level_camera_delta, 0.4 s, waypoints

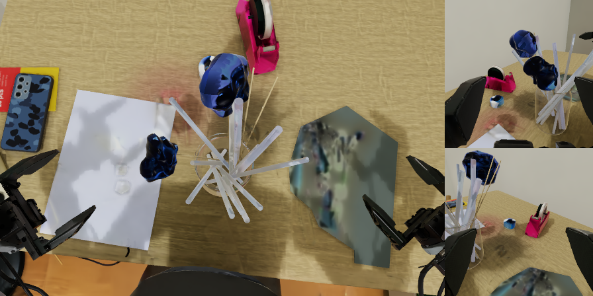R 261 463 48, -64 3 77, 77 -4 64, 82. L -179 431 40, 82 -10 56, 57 7 -82, 82. Camera 701, 4 98 20, 100 -4 0

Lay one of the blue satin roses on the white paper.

R491469485514484509500 L500498499501501499500
